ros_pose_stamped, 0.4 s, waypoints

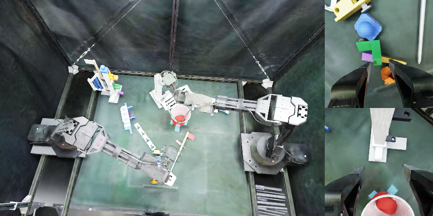R 215 8 141, 42 38 -82, 68 -73 1, 60. L -129 40 30, 16 12 -98, -42 -89 -18, 29. Camera -229 14 984, 42 2 -91, 8 -100 1
right_pose: {position: {x: 0.2147, y: 0.0080, z: 0.1406}, orientation: {x: -0.888, y: -0.349, z: -0.281, w: 0.106}}
right_gripper: {position: 0.0603}
left_pose: {position: {x: -0.1294, y: 0.0398, z: 0.0295}, orientation: {x: -0.970, y: 0.223, z: -0.067, w: 0.075}}
left_gripper: {position: 0.0289}

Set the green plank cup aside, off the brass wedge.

right_pose: {position: {x: 0.2147, y: 0.0079, z: 0.1404}, orientation: {x: -0.888, y: -0.348, z: -0.281, w: 0.106}}
left_pose: {position: {x: -0.1233, y: 0.0415, z: 0.0266}, orientation: {x: -0.971, y: 0.214, z: -0.070, w: 0.079}}
left_gripper: {position: 0.0222}
